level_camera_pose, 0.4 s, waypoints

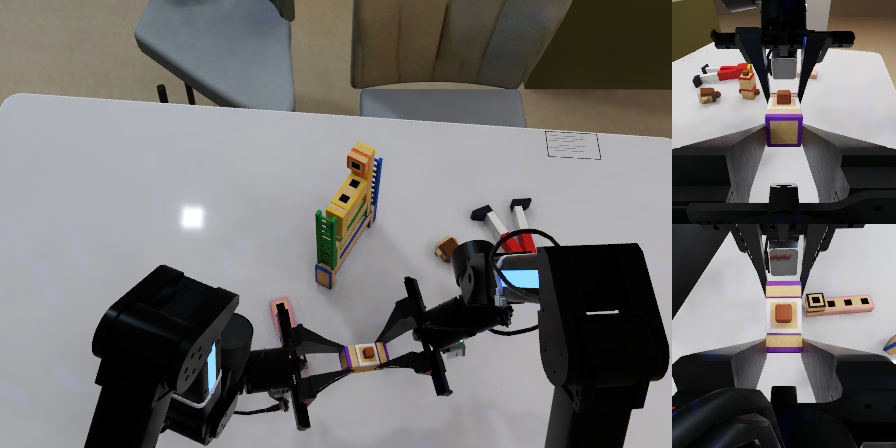R 75 890 303, -73 66 -15, -21 -1 98, 31. L 18 882 290, 93 29 21, 21 2 -98, 31. Camera 1023, 1 86 50, 100 -1 0
R519722326427566485479499598031 L504721322593529521521502402031

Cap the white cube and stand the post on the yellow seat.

R520723326428568486480499598000 L504721322593529521522502402047
